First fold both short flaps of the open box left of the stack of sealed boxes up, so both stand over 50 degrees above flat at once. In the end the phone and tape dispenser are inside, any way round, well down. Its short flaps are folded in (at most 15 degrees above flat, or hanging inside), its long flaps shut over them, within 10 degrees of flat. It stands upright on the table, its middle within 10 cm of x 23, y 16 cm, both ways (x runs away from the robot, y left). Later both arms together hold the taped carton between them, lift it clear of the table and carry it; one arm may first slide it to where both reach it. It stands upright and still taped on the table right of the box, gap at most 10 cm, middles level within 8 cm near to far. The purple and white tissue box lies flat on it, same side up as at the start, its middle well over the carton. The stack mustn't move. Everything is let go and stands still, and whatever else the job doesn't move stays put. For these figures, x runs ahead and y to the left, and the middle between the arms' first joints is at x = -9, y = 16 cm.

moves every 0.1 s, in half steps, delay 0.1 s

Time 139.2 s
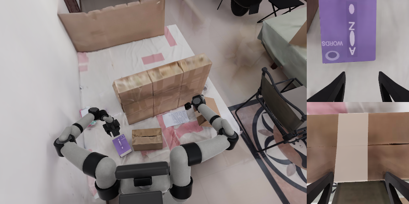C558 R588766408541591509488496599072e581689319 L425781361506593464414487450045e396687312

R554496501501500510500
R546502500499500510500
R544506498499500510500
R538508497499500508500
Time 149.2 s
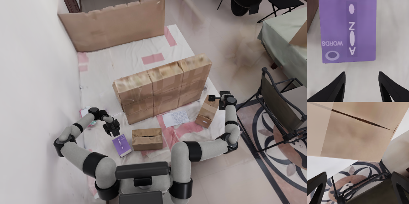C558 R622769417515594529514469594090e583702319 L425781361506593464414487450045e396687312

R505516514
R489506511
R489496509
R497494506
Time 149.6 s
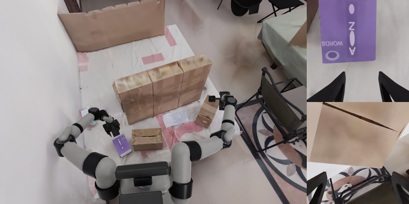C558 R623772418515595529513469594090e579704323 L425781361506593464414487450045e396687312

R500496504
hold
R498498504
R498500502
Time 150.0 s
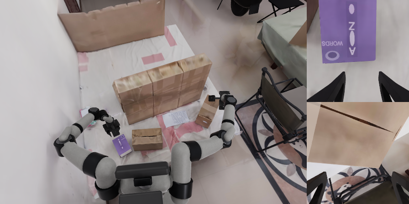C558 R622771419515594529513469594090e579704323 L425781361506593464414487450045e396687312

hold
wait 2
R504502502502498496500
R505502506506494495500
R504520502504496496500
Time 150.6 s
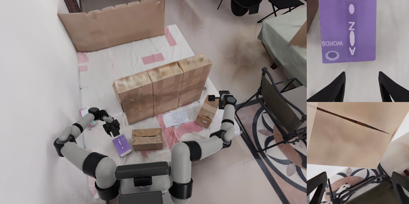C558 R622771420516594531512467593090e579705324 L425781361506593464414487450045e396687312

R502538496
R499548494
R492552495
R487538489494498503500
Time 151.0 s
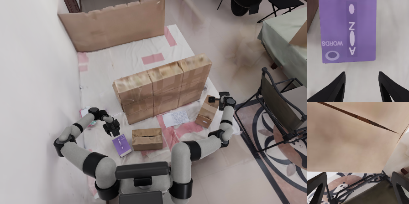C558 R624777420517593533510465593090e578706324 L425781361506593464414487450045e396687312

R486526479490500505500
R487512463492506505500
R497506442492512503500
R502508428490510503500
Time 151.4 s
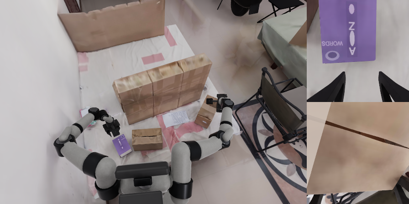C558 R620779417514594530514468594090e579706322 L425781361506593464414487450045e396687312

R504514426488512503500
R500516428488512503500
R492518429490508503500
R486518427490508503500
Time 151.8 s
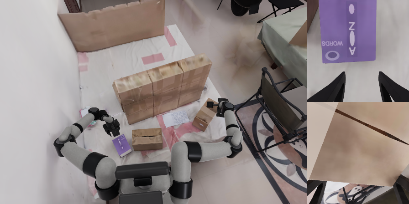C558 R618778404513596525522473594090e588697311 L425781361506593464414487450045e396687312

R482518426490508503500
R488518449492504503500
R498518474494502501500
R507508491
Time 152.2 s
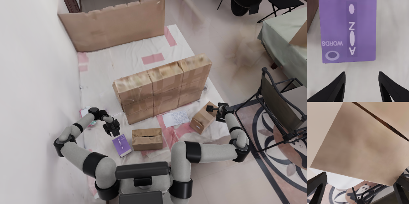C558 R616778397513597522526475593090e590692306 L425781361506593464414487450045e396687312

R514498497498502500500
R510478499
R504456498
R504442498
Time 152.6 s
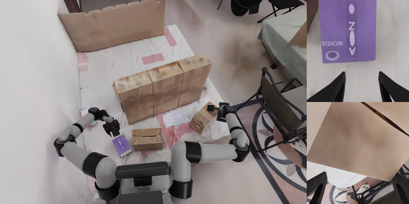C558 R618776397513597522527475593090e590691306 L425781361506593464414487450045e396687312

R506436501
R501450516498512502481
R493462532496524506481
R479488560497538514460
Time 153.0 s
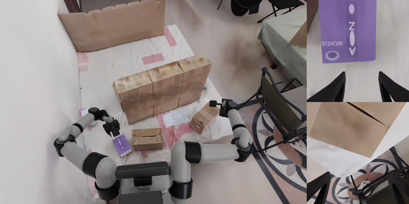C558 R619763401514597520535476591070e588689309 L425781361506593464414487450045e396687312

R476516574497548516465
R468530566497538516461
R459528553497526516480
R470516546497524512476
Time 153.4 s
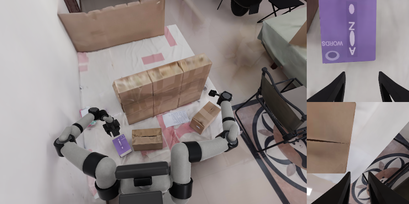C558 R617766412512598516559480578020e581698321 L425781361506593464414487450045e396687312

R478508544499526510484
R478506528499514508500
R471508514497500506500
R484506503
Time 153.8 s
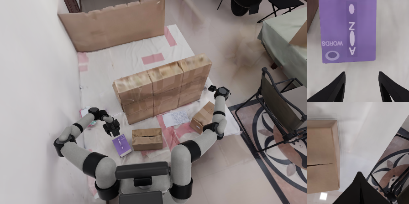C558 R615767419510598515570483569000e570700332 L425781361506593464414487450045e396687312

R496502496
R498502496
R498502496
R498500498
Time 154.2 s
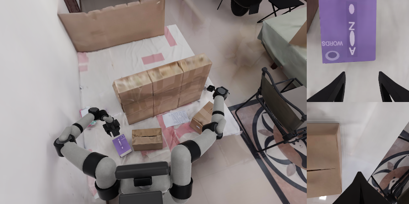C558 R615767419510599514570483570000e570700333 L425781361506593464414487450045e396687312

hold
hold
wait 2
R491502493496498504500
R481500488491496507500
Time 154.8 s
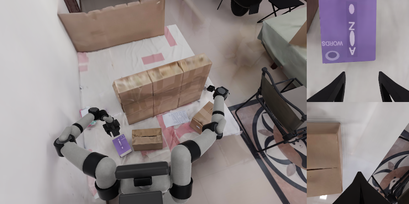C558 R614767418509599512570485570000e570700333 L425781361506593464414487450045e396687312

R487514491494498505500
R500524500
R502536500
R494544501
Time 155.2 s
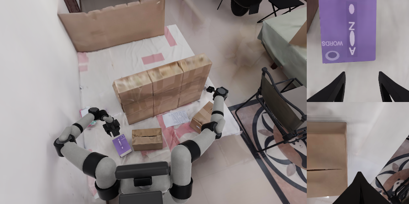C558 R613770417506599509570489571000e568701334 L425781361506593464414487450045e396687312

R484536495498498500500
R477528484496500502500
R476510472
R477502462502500500500
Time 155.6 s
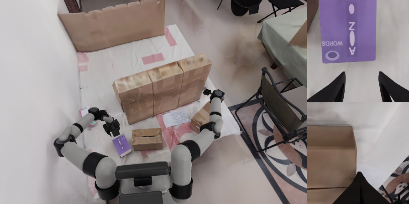C558 R608776416504600508569492572000e569702333 L425781361506593464414487450045e396687312

R480504454
R480510450
R477518446496500498500
R471522445
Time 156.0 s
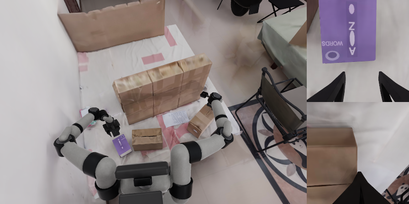C558 R601775408504599510568490573000e580696322 L425781361506593464414487450045e396686312

R468518447494500499500 L528456498502500498500
R465516445494498501500 L554410499502498496500
R464516447 L574392506506500495500
R467516445 L578404509509498493500
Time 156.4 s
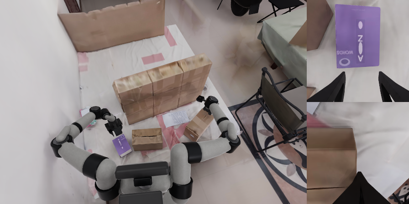C558 R592775400503600509566492574000e584692316 L435767361510594466415490449045e396681310

R467514445496498500500 L597444494507496487500
R463516445494496501500 L611470491508496483500
R479516460 L625482495508496479500
R494516475 L631484499508496477500
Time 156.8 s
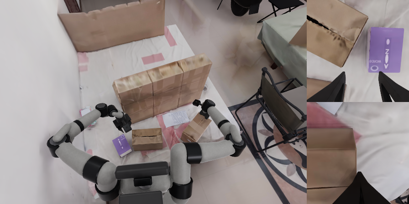C558 R586775393502600508565492576000e586689312 L456759361521594472416503445045e397676310

R509508489498502498500 L636484506510496477505
R516500497 L632488511510496477505
R516478497 L633490519508496479500
R512456499 L632492527508496479500
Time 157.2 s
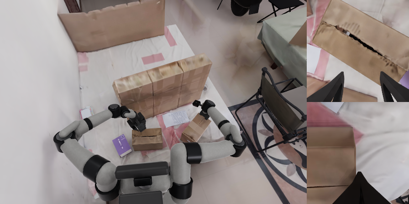C558 R587775392503600507565493575000e587688311 L482756364536591480420519443049e402680317

R508438503 L634494534508498479500
R506436503 L627498543508496481500
R500450476516500505514 L627500545508496481500
R494460451529498513509 L631500543508496479500
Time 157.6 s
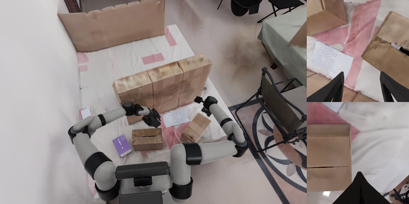C558 R586762393499599512565491576002e588680306 L507755372549586486426533442049e413688327

R507486438529500513513 L631500543508496479500
R519506441527502510506 L631498541508496479500
R509518443525500510512 L631496541510496479500
R499516446525500512509 L633496541508496479500
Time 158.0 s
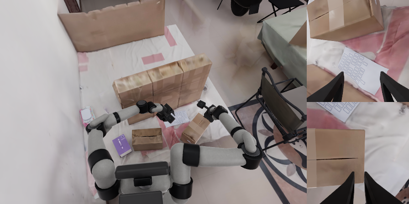C558 R585760384490595531564483575015e589669293 L529756381560580493432545442049e426697334

R496514433538498519519 L623502537508496481500
R495516413550496524515 L616506532508498481500
R499524396552500529522 L577538515503500486500
R496520403554498527516 L540566501499500494500
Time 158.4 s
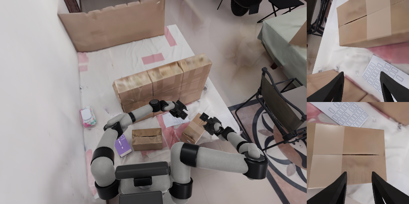C558 R580763368469573562566469569041e587662284 L553758390570572500441558443049e445706338

R505514442529500513509 L512550497
R506514476 L502518498
R499494510 L504496498
R498496504 L506494499
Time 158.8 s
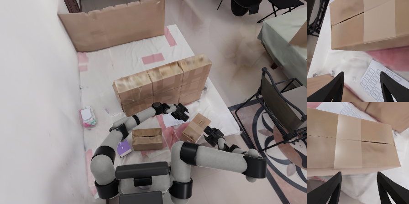C558 R582766360466563569567464565049e587663284 L553766390569572499441556442049e450710337

L506494499
L504494500
L504496500
L502496500
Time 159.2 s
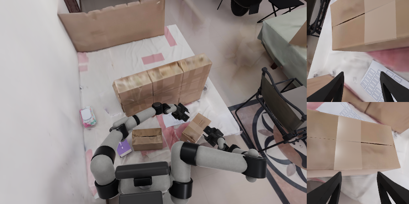C558 R581765360466563570567465565049e587663284 L553766390570572499441556442049e450710337

hold
hold
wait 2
R516508499500490500500 L507508487500490500500
R530516497500480500500 L512516473500478500500
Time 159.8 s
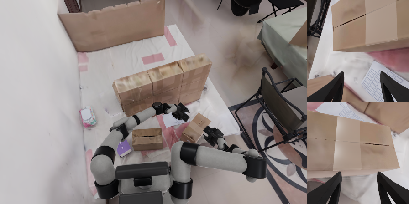C558 R582764361464561571567464565049e587665285 L554765390570571502443558441049e449710337

R525546494496484498500 L511542469500488500500
R497568492494494501500 L503562484
R476572498496496504500 L496576496
R484566505 L507570485
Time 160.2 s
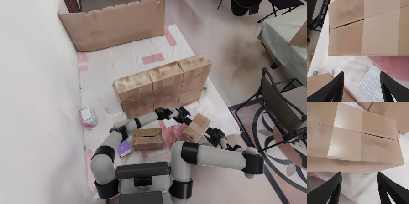C558 R583774361459562567562465570049e589671289 L555774387569572507447558438049e450714336

R491544509 L520540478
R485526509 L522520476
R483508511500498500500 L522508480
R481502510502498502500 L520504478498502498500
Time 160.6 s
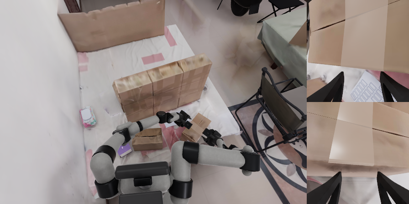C558 R582779363460562567562465570049e591677291 L559779384570571506447558439049e452717335

R477498512504496504500 L520498476496504498500
R470494518505494506500 L525494470496508496500
R464490521505494506500 L531490465497510494500
R458488524507492509500 L538484459497510494500
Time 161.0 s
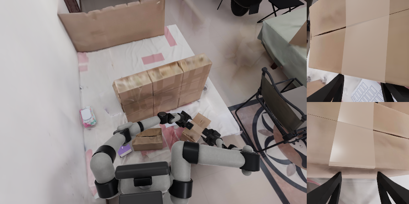C558 R581779363459562567562465570049e591677292 L560779383571571506447558439049e453717335

R458478524507492509500 L538476459497510494500
R460468525507494509500 L538466459497510494500
R460452525507492509500 L538450457497512492500
R464436523507492507500 L540434455497512492500
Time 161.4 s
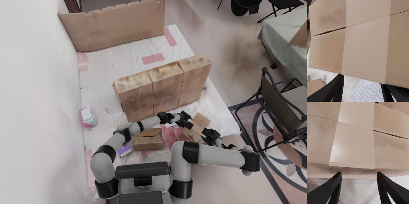C558 R581778363460562567562465570049e590675290 L559777383570571507447558438049e452716335

R464424523507492507500 L540422455497512492500
R464420523509492509500 L540416455497512492500
R464442523509492509500 L538438455497512492500
R462466521507492509500 L538464455495514492500
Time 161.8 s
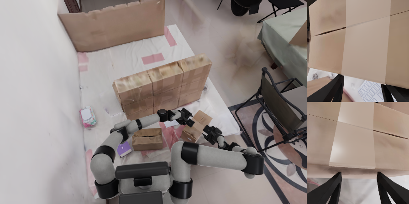C558 R581768364460562568562464570049e589669287 L560767384570571508447559439049e449714336

R460478519507492509500 L538478453495514492500
R460478521507492509500 L538478453495512492500
R462478521507492509500 L538478453495512492500
R462478521507492509500 L538478453495512492500
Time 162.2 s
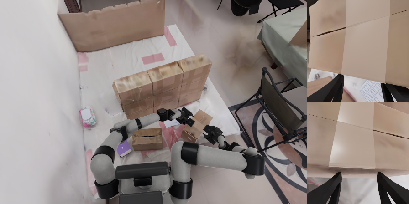C558 R581768364460562568562464570049e588668287 L560767384570571507447558439049e447713336

R462478521507492509500 L538478453495512492500
R460478521507492509500 L538478453495512492500
R430480502507488509500 L504482434495510492500
R399482483507486509500 L471486413495506492500
R386486476507484509500 L454492406495504494500
R389484480507484509500 L457492412495504494500
R405488490509486509500 L474494424495506492500
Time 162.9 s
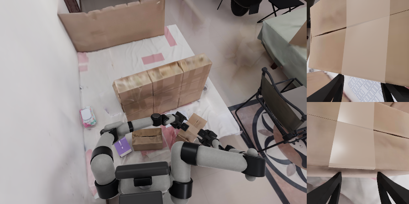C558 R568769356457563565559465573049e588666285 L546768375569571510449558436049e434713334

R416496495507488511500 L488504429495508492500
R435510505507490511500 L509516441495508492500
R447522510507492511500 L523528446495510492500
R457522512505494508500 L532526449493512491500
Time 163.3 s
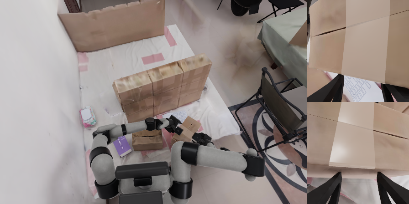C558 R562774353455562565557464574049e588669286 L539773372570571512451559435049e427714331

R461516515505494508500 L536518451493512491500
R464508519507494509500 L540508453495512492500
R466504519507494509500 L542504453495512492500
R473500514505494508500 L534500459497510494500
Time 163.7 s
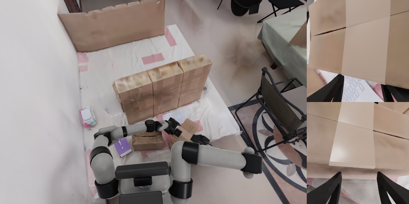C558 R562779353455562565557465574049e590673289 L539779372569571511451558435049e428716331

R477498508503494506500 L523502466496508496500
R486502503500496502500 L514506475496504498500
R494506499498498500500 L505510484496502500500
R501508494 L499512492496500500500
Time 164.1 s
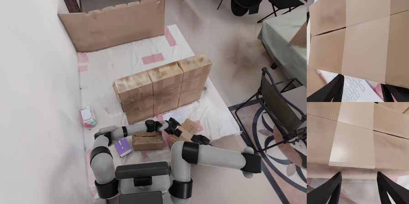C558 R562780353455561565557464574049e590673289 L539779372570571512451558435049e427716331

R507510491498500498500 L492516499498498502500
R511504487 L486510503
R515500483 L481504506
R517464485 L483466507
R517434483 L485430507
R511406489 L491404511
